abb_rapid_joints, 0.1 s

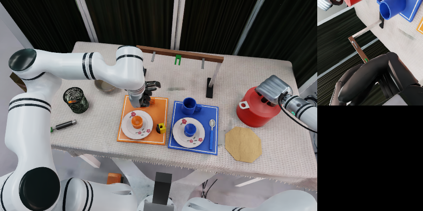R joints 34 -61 13 -72 -111 39 -6, 473 -362 127, 1 0 -100, 76 65 1, 36, tips -23 98 117, -41 127 136, -37 79 86, -44 88 62, -63 86 55. L joints -73 -80 -65 -101 -74 94 -1, 405 65 215, 69 -64 -34, 10 55 -83, 25, tips 4 94 112, 25 117 141, 24 83 82, 40 84 70, 57 81 61. Camera 5 1 834, 47 7 -88, 15 -99 0
T_ROB_R: MoveAbsJ [34.1,-61.0,12.7,-72.4,-110.8,39.0,-5.5], vmax, fine, tool0;
T_ROB_R: g_MoveTo 35.6;
T_ROB_R: Set_thumb [-23.0,98.2,117.4];
T_ROB_R: Set_index [-40.7,127.3,136.2];
T_ROB_R: Set_middle [-36.9,78.9,86.1];
T_ROB_R: Set_ring [-44.1,87.6,62.0];
T_ROB_R: Set_little [-63.3,85.8,54.7];
T_ROB_L: MoveAbsJ [-73.3,-80.1,-64.6,-101.0,-74.4,94.3,-1.0], vmax, fine, tool0;
T_ROB_L: g_MoveTo 25.3;
T_ROB_L: Set_thumb [4.4,94.3,112.4];
T_ROB_L: Set_index [24.8,117.2,140.8];
T_ROB_L: Set_middle [24.2,83.2,81.7];
T_ROB_L: Set_ring [39.9,83.9,69.9];
T_ROB_L: Set_little [57.1,81.4,60.8];

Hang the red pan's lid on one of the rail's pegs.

T_ROB_R: MoveAbsJ [33.8,-60.6,13.2,-73.0,-110.1,38.5,-6.0], vmax, fine, tool0;
T_ROB_R: g_MoveTo 42.4;
T_ROB_R: Set_thumb [-22.8,98.6,116.9];
T_ROB_R: Set_index [-40.6,126.5,136.0];
T_ROB_L: g_MoveTo 30.5;
T_ROB_L: Set_thumb [4.4,94.4,112.1];
T_ROB_L: Set_index [24.8,116.7,140.6];
T_ROB_L: Set_middle [24.1,83.2,81.6];
